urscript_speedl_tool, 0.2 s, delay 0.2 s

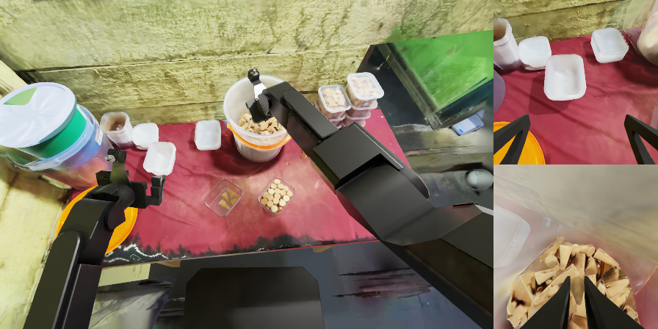R 32 534 488, -25 85 46, 88 0 47, 15. L -266 509 251, 10 61 78, 99 1 -13, 98. Base. Camera 654, 0 87 49, 100 0 0

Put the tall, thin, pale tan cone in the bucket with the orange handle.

speedl(in_tool([0.001, -0.001, 0.000, 0.00, 0.00, 0.00]), a=5) # right
rq_move(180) # right
speedl(in_tool([0.000, 0.000, 0.000, 0.00, 0.00, 0.00]), a=5) # left
rq_move(0) # left
set_base([0.000, 0.000, 0.00])
